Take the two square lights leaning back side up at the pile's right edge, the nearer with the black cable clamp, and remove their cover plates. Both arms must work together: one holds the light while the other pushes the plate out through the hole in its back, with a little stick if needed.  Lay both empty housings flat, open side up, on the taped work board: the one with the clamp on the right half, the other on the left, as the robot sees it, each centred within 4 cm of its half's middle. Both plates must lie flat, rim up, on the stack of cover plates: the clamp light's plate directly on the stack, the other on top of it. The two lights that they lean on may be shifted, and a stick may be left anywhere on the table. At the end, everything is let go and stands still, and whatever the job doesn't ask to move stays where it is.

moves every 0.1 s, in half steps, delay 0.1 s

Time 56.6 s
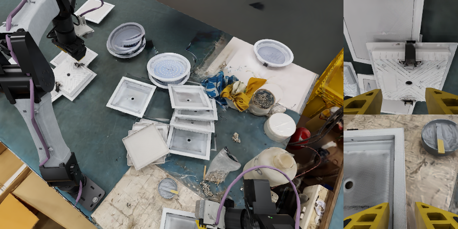C563 R517666257425565509515504599025 L403646389474596508583526450043

R506468499497504502500
R513442499494504501500
R517442501484514496493
R517452501471520492493
R515482493458528488500
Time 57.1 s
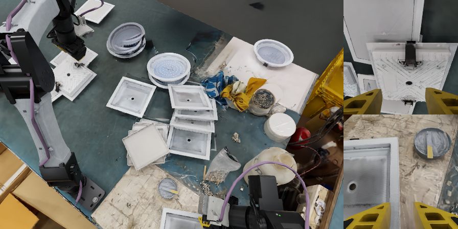C563 R519659260426566511519506598019 L403646389474596509583526450043

R515500491449532486500
R514508492448536485500
R513512494450538484500
R511512495449538482500
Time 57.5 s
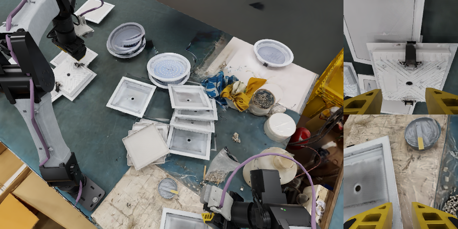C563 R521659260431572508533522592019 L403646389474596509583526450043

R511510495452538483500
R512510497454540482500
R514510496455542480500
R514510496454542479500
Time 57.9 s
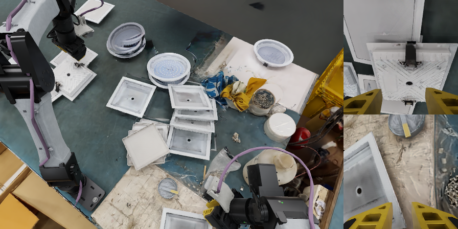C563 R523660261438578504551536578019 L403646389474596509583526450043

R512508497456542478500
R513506499458544477500
R514506496460544477500
R516506495460546477500
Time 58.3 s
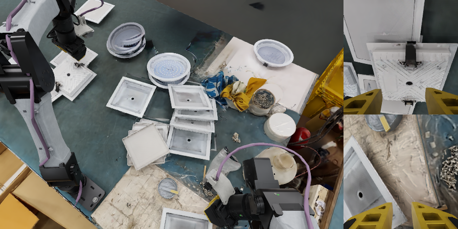C563 R525661261446584500568543559019 L403646389474596509583526450043

R517506497462546476500
R517504497464546475500
R517504497465546474500
R518502496467546473500
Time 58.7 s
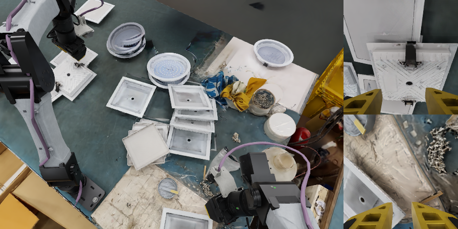C563 R527661262456590496584543533019 L403646389474596509583526450043

R518502496466548471500
R520502497469548472500
R520500497471548471500
R520500495472548470500
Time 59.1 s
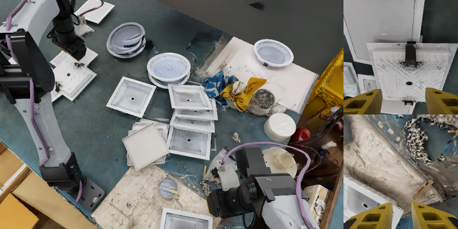C563 R529661263464593493592536512019 L403646389474596509583526450043

R520498495474550469500
R521498496476550468500
R523498495477550467500
R524496497479550466500
